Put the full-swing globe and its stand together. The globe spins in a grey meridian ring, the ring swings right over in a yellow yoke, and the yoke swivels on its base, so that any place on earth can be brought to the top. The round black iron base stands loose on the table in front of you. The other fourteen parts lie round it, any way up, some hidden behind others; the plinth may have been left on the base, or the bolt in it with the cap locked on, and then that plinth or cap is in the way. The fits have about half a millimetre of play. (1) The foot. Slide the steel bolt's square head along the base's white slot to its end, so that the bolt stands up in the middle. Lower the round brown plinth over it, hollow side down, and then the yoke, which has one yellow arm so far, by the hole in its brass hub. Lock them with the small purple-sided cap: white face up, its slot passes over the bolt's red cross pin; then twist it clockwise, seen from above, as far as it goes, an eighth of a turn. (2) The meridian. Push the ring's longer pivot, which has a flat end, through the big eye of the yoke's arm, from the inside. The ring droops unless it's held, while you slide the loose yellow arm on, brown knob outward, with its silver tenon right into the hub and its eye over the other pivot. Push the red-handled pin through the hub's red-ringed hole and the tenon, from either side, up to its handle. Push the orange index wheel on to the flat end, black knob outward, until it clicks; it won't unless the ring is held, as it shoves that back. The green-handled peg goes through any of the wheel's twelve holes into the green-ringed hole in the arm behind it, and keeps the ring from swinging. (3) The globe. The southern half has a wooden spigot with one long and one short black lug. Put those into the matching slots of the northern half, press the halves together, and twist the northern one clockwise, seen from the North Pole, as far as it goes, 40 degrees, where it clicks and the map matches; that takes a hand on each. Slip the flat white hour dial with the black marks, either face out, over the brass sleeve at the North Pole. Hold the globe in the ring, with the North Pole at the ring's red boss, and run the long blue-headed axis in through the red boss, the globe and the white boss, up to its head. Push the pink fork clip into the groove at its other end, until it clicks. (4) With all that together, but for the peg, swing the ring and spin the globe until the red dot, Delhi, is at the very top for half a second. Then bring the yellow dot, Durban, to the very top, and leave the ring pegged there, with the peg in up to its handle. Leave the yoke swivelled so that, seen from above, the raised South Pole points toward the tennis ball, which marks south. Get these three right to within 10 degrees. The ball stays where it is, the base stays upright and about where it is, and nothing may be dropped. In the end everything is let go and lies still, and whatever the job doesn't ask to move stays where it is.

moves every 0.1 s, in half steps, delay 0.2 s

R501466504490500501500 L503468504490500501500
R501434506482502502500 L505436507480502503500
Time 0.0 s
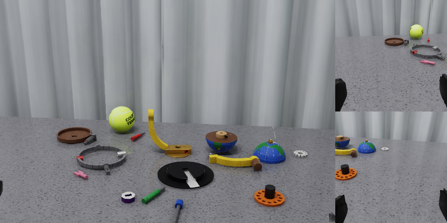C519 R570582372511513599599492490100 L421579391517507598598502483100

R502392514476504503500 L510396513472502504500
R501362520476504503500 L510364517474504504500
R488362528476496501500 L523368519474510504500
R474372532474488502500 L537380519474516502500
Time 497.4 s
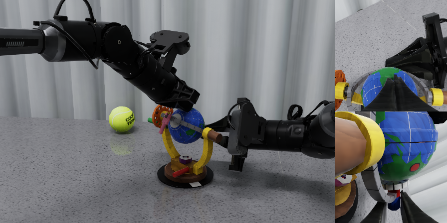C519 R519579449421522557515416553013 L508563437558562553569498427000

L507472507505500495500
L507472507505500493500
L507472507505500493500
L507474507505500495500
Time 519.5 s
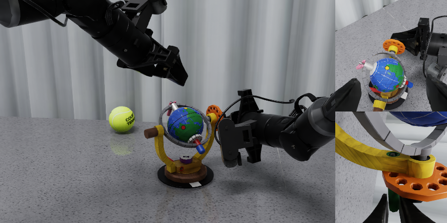C519 R532575456462524590484403519010 L499545426558561554569498428070

R496502499
R496500499
hold
hold
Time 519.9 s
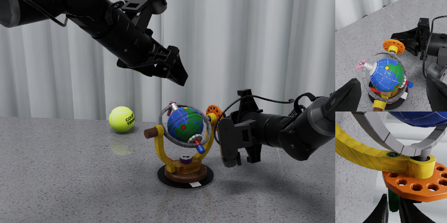C519 R532575456463524590484403519010 L499545426558561554569498428070

hold
R498500498501500496500
R496498499503500494500
R496500499501498496500
R496502501500494500500
R496504501497494505500
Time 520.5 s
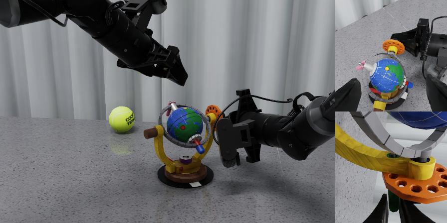C519 R532575456463524590482403519010 L499545426558561554569498428070

R496504499495496509500
R498502498499502506500
R500500500501506504500
R500498498504508497500
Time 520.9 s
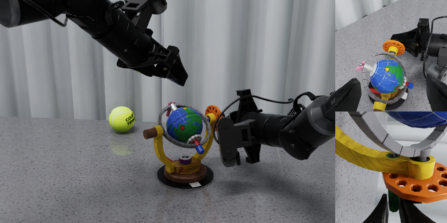C519 R531575456462525589485403521010 L499545426558561554569498428070

R500496498505506493500
R498498500503500495500
R496500503502494498500
R496500503500494500500
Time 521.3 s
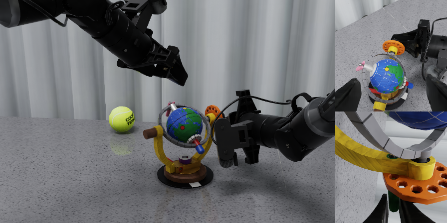C519 R532575456466525591484403520010 L499545426558561554569498428070

hold
hold
hold
R498498502
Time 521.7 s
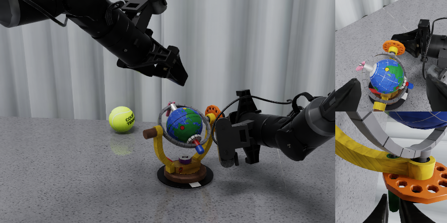C519 R532575456465525590485403521010 L499545426558561554569498428070

hold
hold
hold
hold
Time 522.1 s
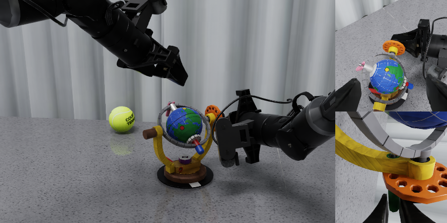C519 R531575456464525590484403520010 L499545426558561554569498428070

R500500502
R500500502500500500514
hold
R502498502500500500496
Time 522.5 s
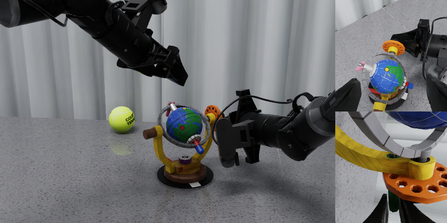C519 R531575456463525590484403520012 L499545426558561554569498428070

R502492502502500502492
R502492502502502502494
R504494501
R504494501
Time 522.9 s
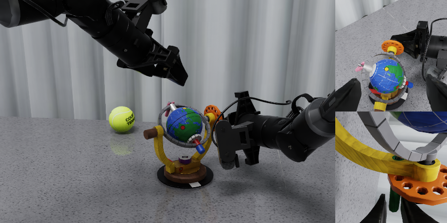C519 R531576456463525589483404520013 L499545426558561554569498428070

R504496501
R502496502
R502496500
R502496500500500500512
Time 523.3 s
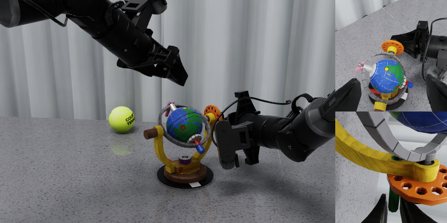C519 R531576456463525589483404520012 L499545426558561554569498428070

R502498500500500500512
R502498500500500500506
hold
hold
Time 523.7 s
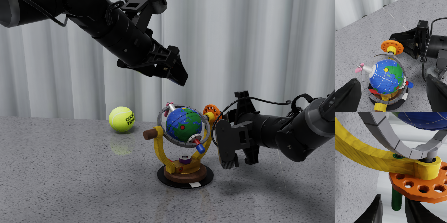C519 R531576456463525590483403520023 L499545426558561554569498428070

hold
R517494477
R530488457
R531490459
R537488475
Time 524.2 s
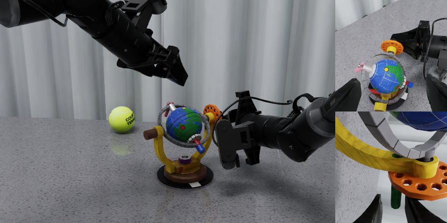C519 R532575454463525589483404520023 L499545426558561554569498428070

R542490486
R545492490
R539496491
R533500491
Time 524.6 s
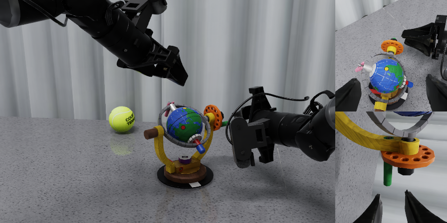C519 R537571450462524589483403518023 L499545426558561554569498428070

R527504494
R526506496
R526506496494502501500
R528506496494504501500
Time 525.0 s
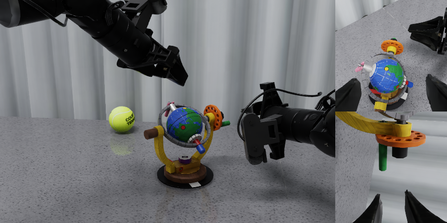C519 R541569449462523589482403518023 L499545426558561554569498428070

R528504496496504501500
R522504499
R518506502
R514510502496504503500
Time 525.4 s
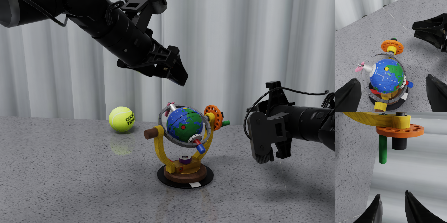C519 R544569448461524589482403518023 L499545426558561554569498428070

R514510502496504503500
R512510502496504503500
R512510502496504503500
R510508503
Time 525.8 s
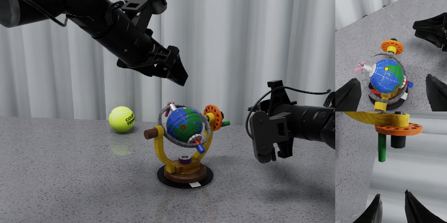C519 R544568448461524589482403518023 L499545426558561554569498428070

R508508503
R504508501
R504508501
R502508502
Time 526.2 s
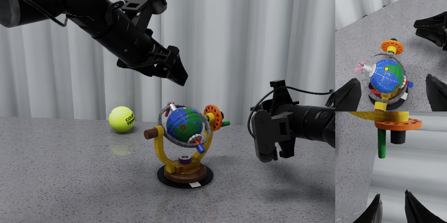C519 R545568448462524589483403519023 L499545426558561554569498428070

R502508502
R502506502
R500506500
R502506500
R502504500
R500504500
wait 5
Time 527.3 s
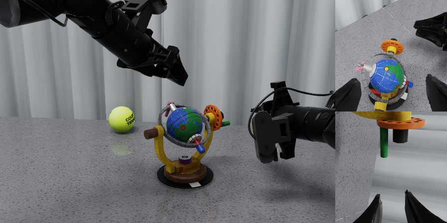C519 R545569448462525589483403520023 L499545426558561554569498428070

hold
hold
hold
hold
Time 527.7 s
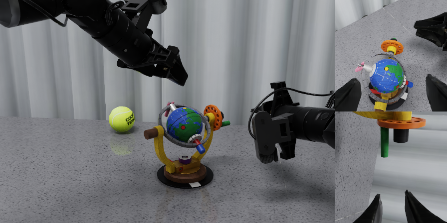C519 R546569448462525589483403520023 L499545426558561554569498428070

hold
hold
hold
hold
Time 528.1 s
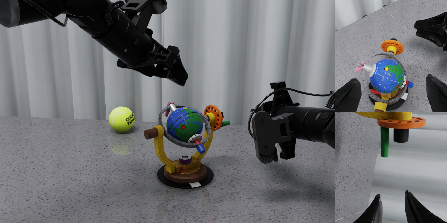C519 R546569448462525589483403520023 L499545426558561554569498428070

hold
hold
hold
hold
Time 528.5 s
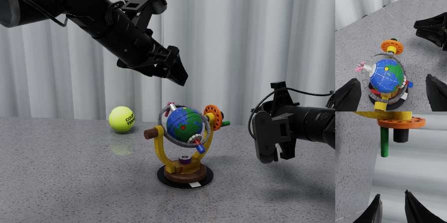C519 R546569448462525589483403520023 L499545426558561554569498428070

done
